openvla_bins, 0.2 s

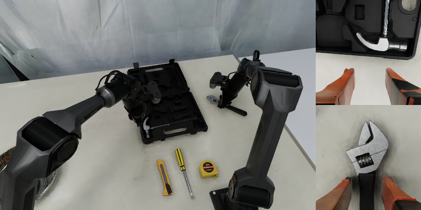R 289 -12 910, -16 55 82, 52 -66 55, 37. L -79 39 758, 5 55 83, 31 78 -54, 40. Camera 717, 2 -62 -78

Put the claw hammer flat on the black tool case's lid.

128 128 128 128 128 128 98 133 130 129 128 131 132 101
